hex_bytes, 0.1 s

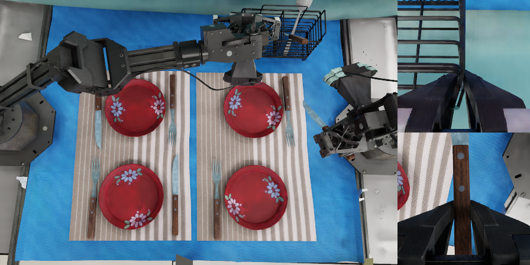R 320 625 110, 3 100 -8, 96 -1 28, 12. L 129 674 433, 5 70 71, -100 3 4, 2. Camera 799, 3 98 21, 100 -3 0

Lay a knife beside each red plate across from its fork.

77D7A985C7BD86D83EFFF800800800800800800FFF
